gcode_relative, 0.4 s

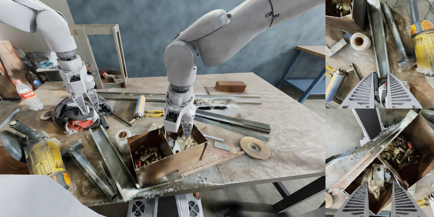R 134 -40 200, 14 -6 -99, 37 93 0, 62. L 241 350 234, 4 3 -100, -50 87 0, 34. Base. Camera -222 24 620, 78 0 -63, 0 -100 1

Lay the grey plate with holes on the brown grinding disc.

T1 G91 G1 X5.1 Y-9.2 Z-19.6 A-0.2 B-1.0 C0.1 S65.3
T2 G91 G1 X0.0 Y0.0 Z0.0 A0.0 B0.0 C0.0 S35.3
